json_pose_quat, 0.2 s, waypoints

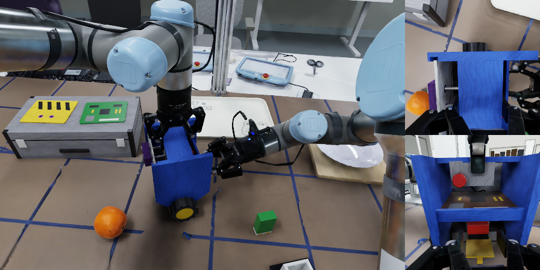R 480 39 89, -34 91 -25, 94 35 -1, 57. L 453 110 189, -1 1 -100, 33 -94 -1, 61. Camera -30 24 642, 76 3 -65, 7 -100 4
{"right": {"position": [0.480, 0.039, 0.089], "rotation": [0.505, -0.453, -0.647, -0.348], "gripper": 0.057}, "left": {"position": [0.453, 0.110, 0.189], "rotation": [0.006, -0.986, -0.168, 0.002], "gripper": 0.061}}

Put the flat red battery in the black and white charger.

{"right": {"position": [0.473, 0.059, 0.084], "rotation": [0.504, -0.452, -0.648, -0.349]}, "left": {"position": [0.454, 0.110, 0.190], "rotation": [0.002, -0.985, -0.173, 0.001], "gripper": 0.021}}
